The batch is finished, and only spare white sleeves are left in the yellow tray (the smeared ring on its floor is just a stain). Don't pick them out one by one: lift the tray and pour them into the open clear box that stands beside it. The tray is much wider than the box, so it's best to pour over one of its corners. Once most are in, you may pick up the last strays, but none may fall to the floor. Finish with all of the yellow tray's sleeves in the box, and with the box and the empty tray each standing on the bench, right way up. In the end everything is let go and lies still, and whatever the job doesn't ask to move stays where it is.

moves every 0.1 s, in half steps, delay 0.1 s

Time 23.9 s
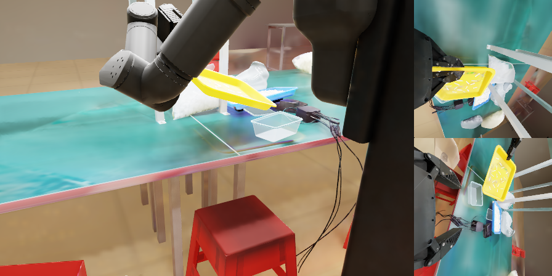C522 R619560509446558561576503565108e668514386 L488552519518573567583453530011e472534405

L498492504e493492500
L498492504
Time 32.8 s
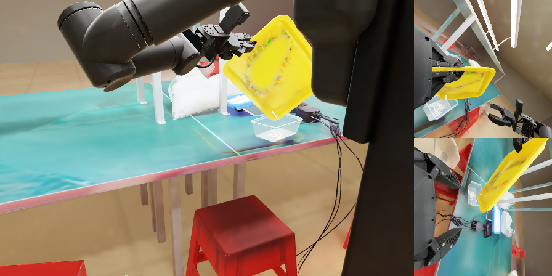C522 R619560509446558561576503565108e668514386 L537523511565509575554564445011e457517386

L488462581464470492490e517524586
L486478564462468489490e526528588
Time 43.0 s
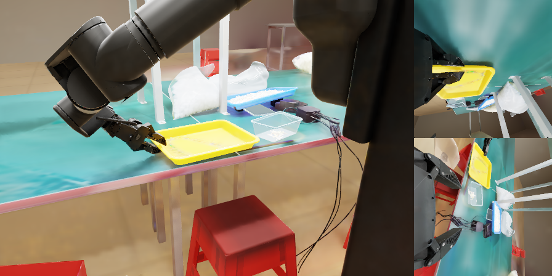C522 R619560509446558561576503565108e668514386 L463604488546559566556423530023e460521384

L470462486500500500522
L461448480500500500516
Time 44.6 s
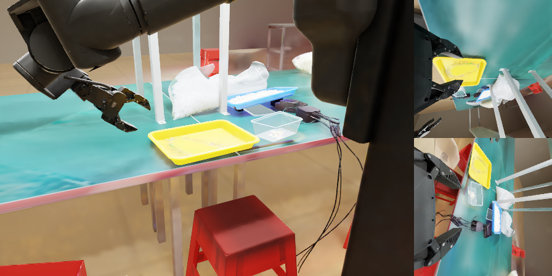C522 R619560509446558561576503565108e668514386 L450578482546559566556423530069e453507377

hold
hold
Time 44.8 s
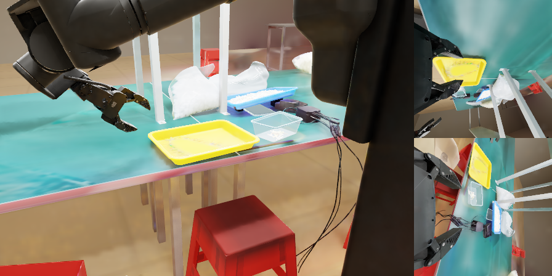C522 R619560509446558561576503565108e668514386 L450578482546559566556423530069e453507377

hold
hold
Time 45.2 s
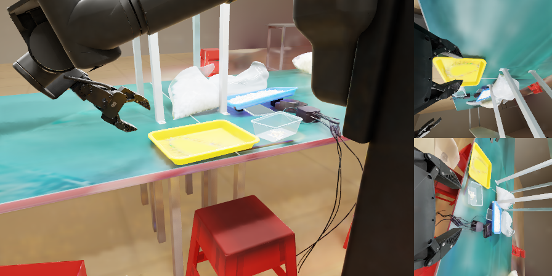C522 R619560509446558561576503565108e668514386 L450578482546559566556423530069e453507377

done
